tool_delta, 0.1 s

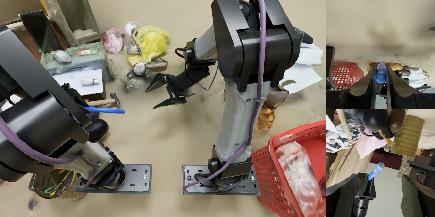R -40 530 343, -74 66 -16, 41 25 -88, 62. L -243 478 270, 19 98 11, -19 -8 98, 13. Camera 743, -1 87 49, 100 1 0

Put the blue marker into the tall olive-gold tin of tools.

R492471507507499469501 L536488473502519512487
